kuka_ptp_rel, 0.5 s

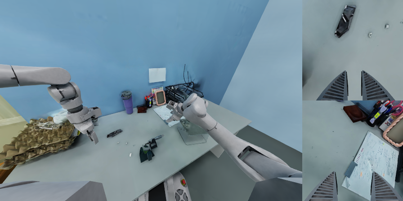R joints -48 -33 -34 -128 -52 -79 78, 432 -130 113, 57 21 -79, 74 -54 39, 81. L joints -77 78 155 -116 -102 77 6, 215 384 124, 0 0 -100, -50 -87 0, 31. Base. Camera -120 26 603, 86 0 -50, -1 -100 -1

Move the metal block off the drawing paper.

R: PTP_REL {A1 21.84, A2 -7.89, A3 -19.25, A4 11.07, A5 16.97, A6 7.06, A7 0.04}
R: GRIP(80.4)
L: GRIP(31.3)
